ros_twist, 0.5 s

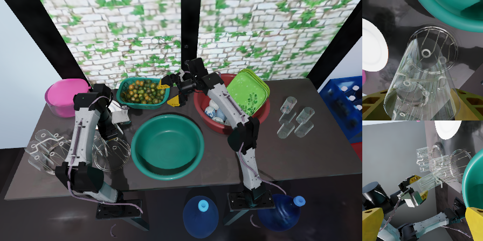R 400 57 346, -3 94 -34, -12 -34 -93, 91. L 283 312 274, 17 12 -98, -91 -36 -20, 58. Camera -197 4 995, 57 -1 -82, -6 -100 -3

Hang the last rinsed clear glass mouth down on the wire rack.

right_twist: {linear: {x: 0.000, y: 0.000, z: 0.000}, angular: {x: 0.00, y: 0.00, z: 0.00}}
right_gripper: {position: 0.091}
left_twist: {linear: {x: 0.001, y: 0.003, z: -0.007}, angular: {x: -0.01, y: 0.03, z: -0.03}}
left_gripper: {position: 0.018}
